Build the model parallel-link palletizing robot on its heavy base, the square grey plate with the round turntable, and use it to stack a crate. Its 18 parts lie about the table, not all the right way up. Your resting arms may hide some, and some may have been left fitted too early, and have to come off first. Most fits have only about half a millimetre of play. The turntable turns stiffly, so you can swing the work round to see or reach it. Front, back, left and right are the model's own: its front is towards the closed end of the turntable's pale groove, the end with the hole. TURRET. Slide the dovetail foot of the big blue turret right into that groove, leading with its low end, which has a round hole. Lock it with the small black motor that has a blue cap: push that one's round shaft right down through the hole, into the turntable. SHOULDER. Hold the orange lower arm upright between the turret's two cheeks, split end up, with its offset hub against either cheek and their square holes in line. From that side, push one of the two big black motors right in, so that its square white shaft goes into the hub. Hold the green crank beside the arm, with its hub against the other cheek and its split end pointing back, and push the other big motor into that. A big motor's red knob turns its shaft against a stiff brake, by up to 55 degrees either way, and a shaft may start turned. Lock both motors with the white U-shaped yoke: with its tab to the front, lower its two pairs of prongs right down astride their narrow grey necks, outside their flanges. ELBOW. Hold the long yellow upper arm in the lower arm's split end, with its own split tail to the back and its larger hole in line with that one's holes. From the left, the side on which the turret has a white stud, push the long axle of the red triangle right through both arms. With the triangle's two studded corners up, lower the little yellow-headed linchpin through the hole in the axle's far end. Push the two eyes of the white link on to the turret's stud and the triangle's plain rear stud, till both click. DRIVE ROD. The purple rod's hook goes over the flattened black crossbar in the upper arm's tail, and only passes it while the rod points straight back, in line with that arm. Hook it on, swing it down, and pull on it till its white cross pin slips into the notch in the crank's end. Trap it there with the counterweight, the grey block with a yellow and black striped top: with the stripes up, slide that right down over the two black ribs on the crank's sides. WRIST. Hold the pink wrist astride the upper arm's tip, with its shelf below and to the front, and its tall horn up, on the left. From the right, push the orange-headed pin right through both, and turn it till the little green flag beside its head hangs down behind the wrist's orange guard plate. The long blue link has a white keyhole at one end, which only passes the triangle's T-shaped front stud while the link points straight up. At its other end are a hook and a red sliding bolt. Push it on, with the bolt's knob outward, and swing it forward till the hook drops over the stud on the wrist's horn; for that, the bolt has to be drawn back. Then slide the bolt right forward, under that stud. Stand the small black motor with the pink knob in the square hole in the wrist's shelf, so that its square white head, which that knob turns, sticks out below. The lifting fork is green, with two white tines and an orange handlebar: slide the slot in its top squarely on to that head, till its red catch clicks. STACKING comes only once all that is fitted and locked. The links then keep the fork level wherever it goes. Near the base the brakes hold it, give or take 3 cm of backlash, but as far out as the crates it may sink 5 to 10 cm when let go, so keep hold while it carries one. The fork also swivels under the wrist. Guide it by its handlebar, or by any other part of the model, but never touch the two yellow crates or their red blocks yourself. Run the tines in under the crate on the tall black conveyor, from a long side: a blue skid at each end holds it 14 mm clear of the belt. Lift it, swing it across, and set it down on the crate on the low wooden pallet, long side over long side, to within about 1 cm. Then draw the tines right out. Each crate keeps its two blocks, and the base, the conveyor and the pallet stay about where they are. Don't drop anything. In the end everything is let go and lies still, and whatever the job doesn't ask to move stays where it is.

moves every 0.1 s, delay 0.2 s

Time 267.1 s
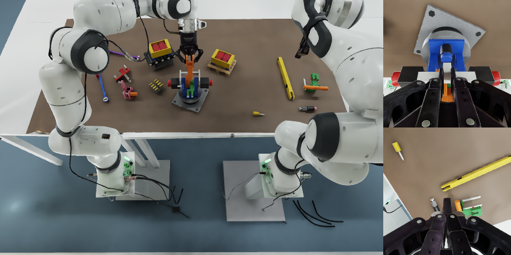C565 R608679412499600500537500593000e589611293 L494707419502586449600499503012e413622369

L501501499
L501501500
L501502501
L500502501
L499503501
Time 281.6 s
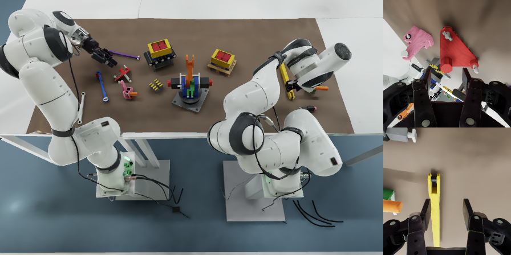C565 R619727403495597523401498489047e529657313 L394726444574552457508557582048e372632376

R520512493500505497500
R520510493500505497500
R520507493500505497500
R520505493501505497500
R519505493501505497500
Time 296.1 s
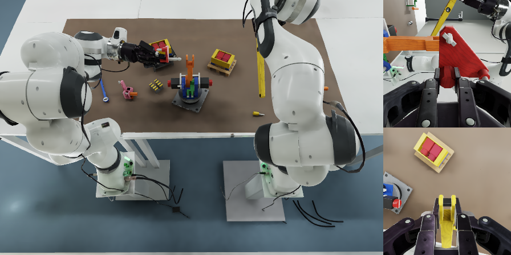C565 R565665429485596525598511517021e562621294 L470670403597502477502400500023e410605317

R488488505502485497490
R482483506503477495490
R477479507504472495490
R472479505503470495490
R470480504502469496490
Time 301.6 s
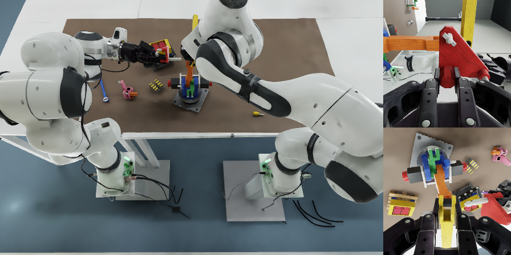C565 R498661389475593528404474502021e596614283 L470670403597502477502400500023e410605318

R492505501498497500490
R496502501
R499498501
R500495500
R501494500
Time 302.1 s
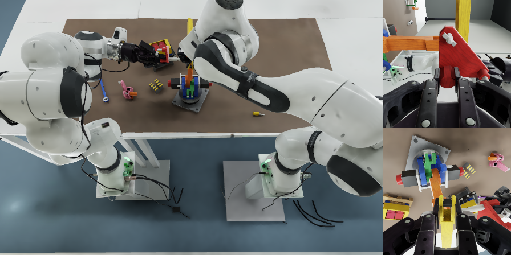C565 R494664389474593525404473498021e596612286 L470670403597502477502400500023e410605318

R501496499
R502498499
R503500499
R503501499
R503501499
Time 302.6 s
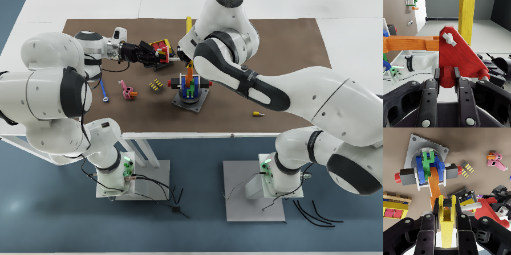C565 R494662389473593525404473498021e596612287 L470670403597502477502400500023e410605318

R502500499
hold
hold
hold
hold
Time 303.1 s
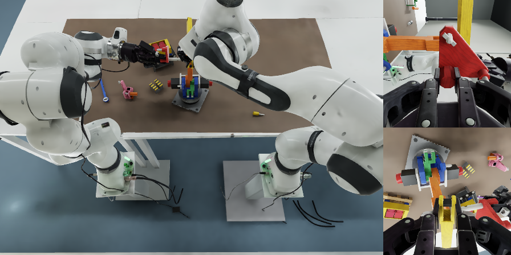C565 R494663389474593525404473498021e596612287 L470670403597502476502400500023e410605318

R501502501 L503500502
R501505502502501500490 L505500503
R501506503 L507500504
R501507503 L507501505
R501509503503501500490 L507501505500500499490
R500509504503501500490 L507500505
R500510504504501500490 L507500506
R499510504504501501490 L507500506500500499490
R499508504503501501490 L506500506
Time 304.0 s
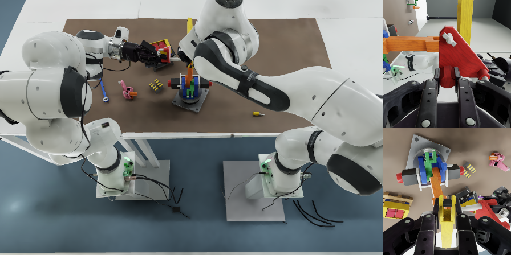C565 R495663389474593525403474498021e596612287 L472670403597503475503400499023e410605318

R500507503503501501490 L505499505
R500506502 L504500504
R500505502 L504500504
R500505502 L504500503
R501505501 L503500503
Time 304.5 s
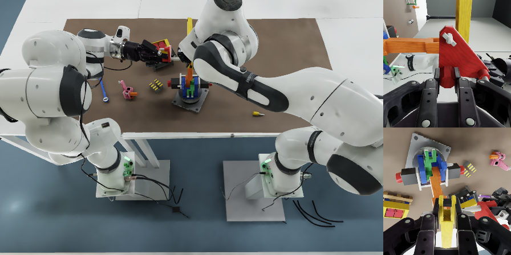C565 R494664390474593526404474498021e596612287 L472670403597503475503400499023e410605319

R501503500 L502499503
R502500499 L501498503
R502498499 L501498502
R501498499 L501498502
hold
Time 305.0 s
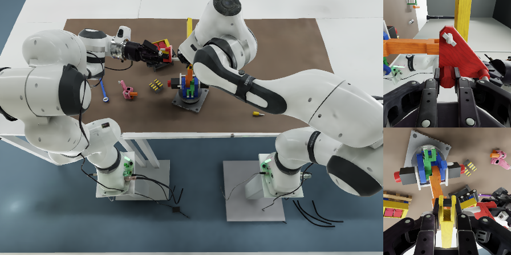C565 R494666390474592528404473497021e596612286 L473671404597503475503400500023e409605320

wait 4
R499501500
R499502500
R499503500
R498504500
R499503500
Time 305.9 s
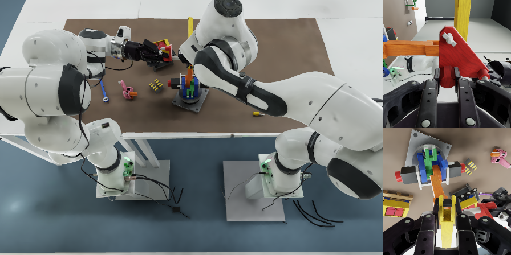C565 R495666390474592529404473498021e596613285 L474670404597502475502400500023e409605320

R499503500
R500502500
R501502500
R501502500500500498490
R501502500500500496490
R501503500500500492490
R501503500500500489490
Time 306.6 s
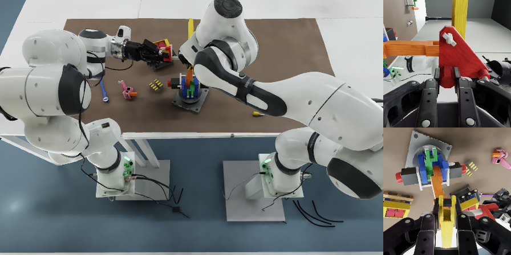C565 R495667390474592528404474498021e596613285 L474670404597502475502400500023e409605320

R501501501500500486490
R500502501500500485490
R498502502499500486490
R496502504498500487490
R496502505498500489490
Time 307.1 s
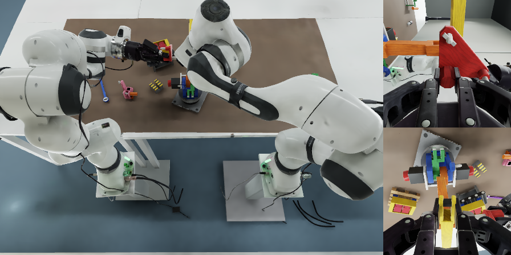C565 R496668389485594531401485498021e592613285 L474670404597502475502400500023e409605320

R496501506497499490490
R496501506497499493490
R496501506497499495490
R497501505497499497490
R498501505498499497490
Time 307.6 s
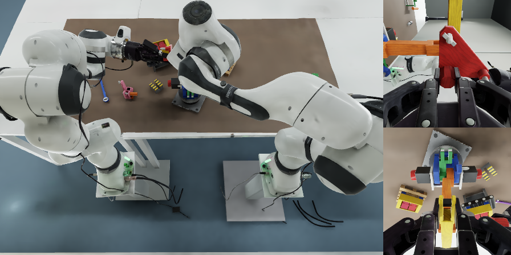C565 R495670389495595531400495499021e589613288 L473670404597502476502400500023e409605320

R498501504498499497490
R497501504
R498502504
R498503505
R498503505
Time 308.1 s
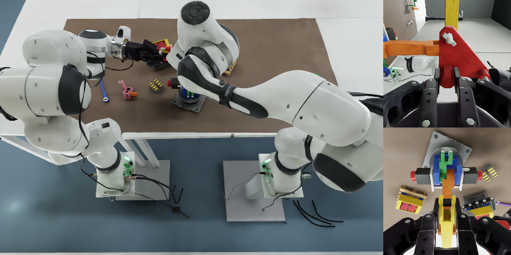C565 R495671389496595530400496498021e588612289 L473670404597502475502400500023e409605320

R498504505
R498504505
R498505505
R499504506
R499503506
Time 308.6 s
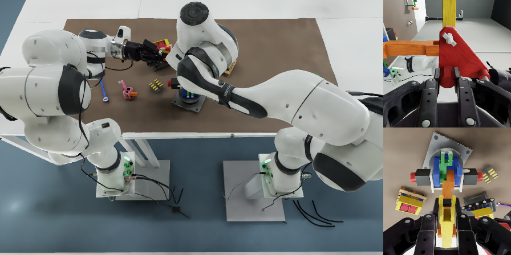C565 R495672388496595530400496498021e588612289 L473670404597502475502400500023e409605320

R499502506
R498502506
R498502506
R497501505
R496500503
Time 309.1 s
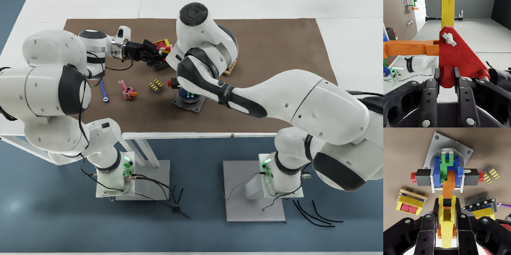C565 R495673389497595530400498499021e588612290 L473670404597502475502400500023e409605320

R496498501
R497498499
R498497498
R500498497
R500498497
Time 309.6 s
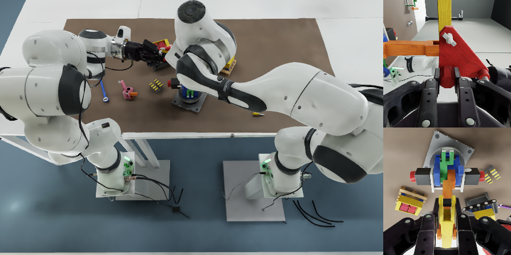C565 R494673391498596528400498498021e588611294 L473670404597502475502400500023e409605320

R501499497
R502499498
R503499500
R503499500
R503499500
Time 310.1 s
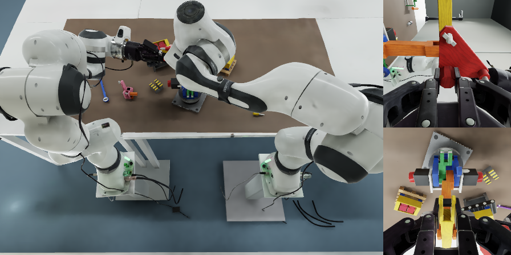C565 R494673390497596528400498498021e588611294 L473670404597502475502400500023e409605320

R503499500
R502499500
R502499499
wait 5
R501499501
R500499501 L501500500501500499490
R501499502 L502500500
R502499502 L502501500
R501499503 L502501500
R499499503
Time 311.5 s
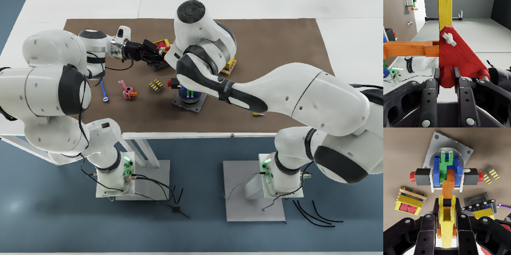C565 R494673390498596529400498498021e588611293 L474670404597502476502400499023e409605320

R500500502
R501500502
R501500502
R500500502
hold
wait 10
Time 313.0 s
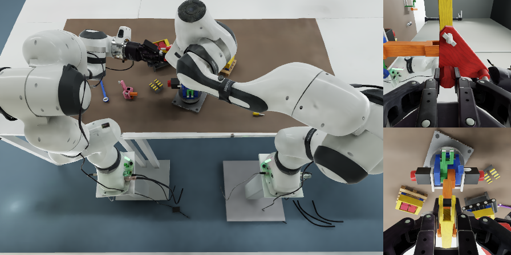C565 R495672390498596529400498498021e588611293 L474670404597502476501400498023e409605320

hold
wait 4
L500500501504500500490
L500500501509500500490
L500500500513500501490
L501499499515500502490
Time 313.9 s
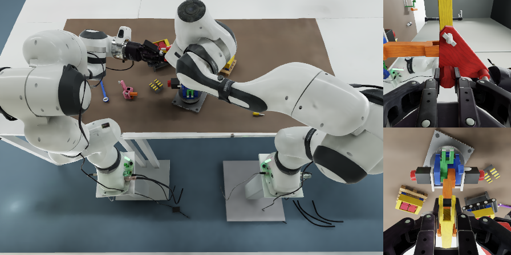C565 R495672391498596529400498498021e588611293 L474670404597502476501400497023e409605320

L502498498515501502490
L502497498515501503490
L502497497507501503490
L502497496499500503490
L502497496493500503490
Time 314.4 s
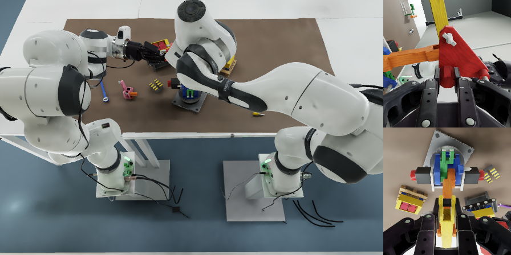C565 R495672391498596529400498498021e588611293 L475671405597504476499402481023e409605320

L501497496488500503490
L501497497485500503490
L501497497483500502490
L501497498482500501490
L501497498481500500490
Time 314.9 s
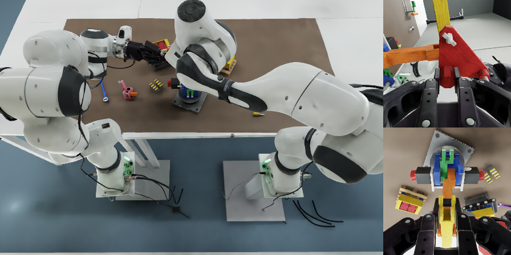C565 R495672391498596529400498498021e588611293 L475671405597504476501401488023e409605319

L501497498481500499490
L501497498481500499490
L501497499481500498490
L501497499482500498490
L502498499490501499490
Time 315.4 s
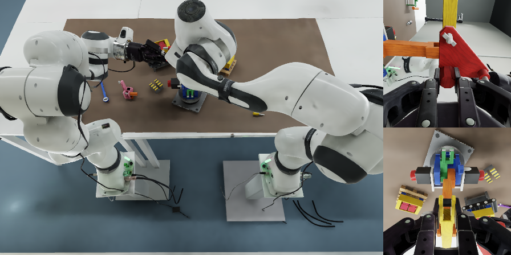C565 R495672391498596529400498498021e588611293 L476671405597501477502400507023e409605320

L502498499498501499490
L501498499505502500490
L501498499509502500490
L501498500513502500490
L500499501515501501490
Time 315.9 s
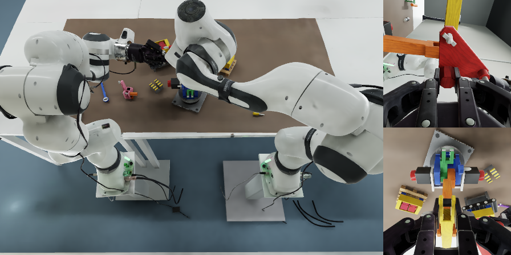C565 R495672391498596529400498498021e588611293 L477671404597498477501401512023e409605320

L500498500516502502490
L499498500516502503490
L499498499516502503490
L498498498517502504490
L498498498516502504490
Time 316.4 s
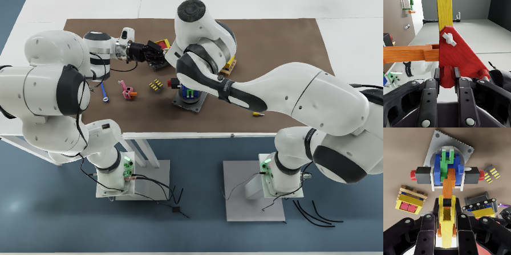C565 R495672391498596529400498498021e588611293 L478671405597500477499400495023e409605320

L498498498516501505490
L499497498508501505490
L499497498500501505490
L499497498493501505490
L499497498489500504490
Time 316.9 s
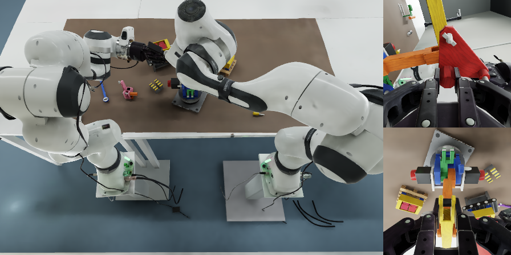C565 R495672391498596529400498498021e588611293 L478671405597503477498402481023e409605319

L499497498485500504490
L499497499484500503490
L499497499487500502490
L499498499491500502490
L499498499494500501490
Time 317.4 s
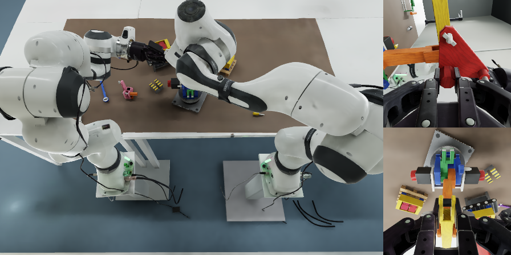C565 R495672391498596529400499498021e588611293 L479671405597503476501400492023e409605319

L499498499495501501490
L499498499496501501490
L499498499496501501490
L498499499
L498499500
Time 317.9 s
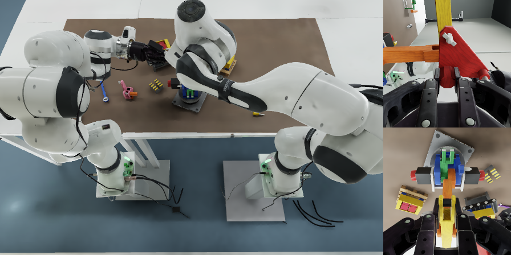C565 R495672391498596529400499498021e588611293 L479671404597502476502400497023e409605319

L498499500
L498499501
L498499501
L498499501
hold
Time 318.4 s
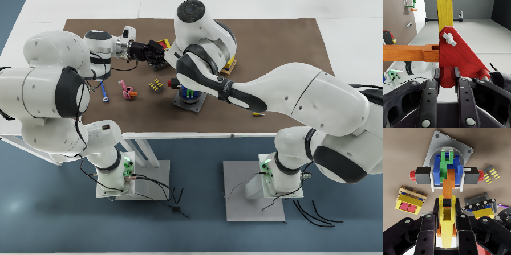C565 R494672390498596529400499497021e588611293 L479670404597502476502400499023e409605319

hold
hold
hold
hold
hold
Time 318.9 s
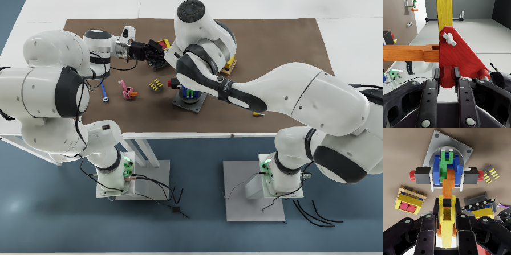C565 R494672390498596529400498497021e588611293 L479670404597503476502400499023e408605319

hold
hold
hold
hold
hold
L501500498
hold
R500500500 L500500500
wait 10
L500500500505500500490
R499500500 L501501499509500499490
L501501499514500499490
L501501499517499499490
